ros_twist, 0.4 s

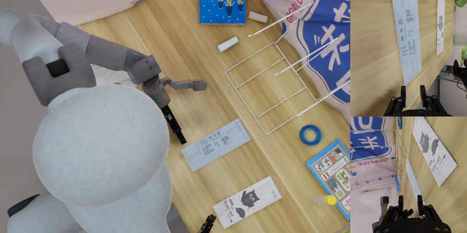R 142 -231 85, 84 47 -27, -24 -14 -96, 26. L 185 31 47, 5 -81 -59, -4 -59 81, 26. Camera 108 -74 1235, 8 14 -99, 88 -47 0

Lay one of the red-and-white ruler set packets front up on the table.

right_twist: {linear: {x: 0.000, y: 0.000, z: 0.000}, angular: {x: 0.00, y: 0.00, z: 0.00}}
right_gripper: {position: 0.026}
left_twist: {linear: {x: -0.029, y: 0.040, z: 0.030}, angular: {x: -0.01, y: -1.23, z: 0.71}}
left_gripper: {position: 0.026}
